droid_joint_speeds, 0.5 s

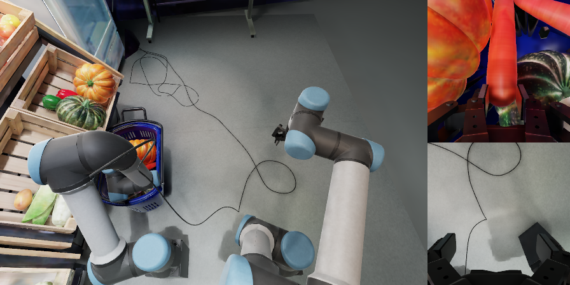R joints -204 -117 115 -90 -90 18, 333 -249 630, 3 -2 -100, -66 -75 -1, 85. L joints -165 -55 136 -189 -96 75, 432 479 239, 33 -2 -94, -83 -49 -28, 29. Camera -96 24 1362, 54 1 -84, -1 -100 -2

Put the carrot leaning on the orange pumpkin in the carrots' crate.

[0.00, 0.00, 0.00, 0.00, 0.00, 0.00, 0.00, 0.04, -0.17, 0.08, 0.10, -0.01, 0.04, 1.00]
